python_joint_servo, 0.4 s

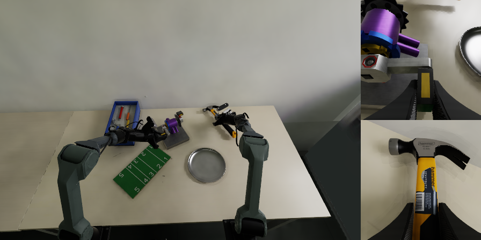R joints -10 146 -107 65 29 -92, 624 -322 36, 70 31 -64, 46 -89 7, 26. L joints -18 122 -74 -83 39 110, 430 18 118, 31 -76 -57, -90 -43 9, 14. Camera -111 -55 895, 64 -2 -77, -4 -100 0
right.servo_j([-0.179, 2.547, -1.869, 1.126, 0.503, -1.600])
right.gripper.move(0.026)
left.servo_j([-0.306, 2.131, -1.293, -1.451, 0.682, 1.916])
left.gripper.move(0.014)

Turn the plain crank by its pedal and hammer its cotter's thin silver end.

right.servo_j([-0.174, 2.573, -1.870, 1.195, 0.570, -1.660])
right.gripper.move(0.000)
left.gripper.move(0.000)
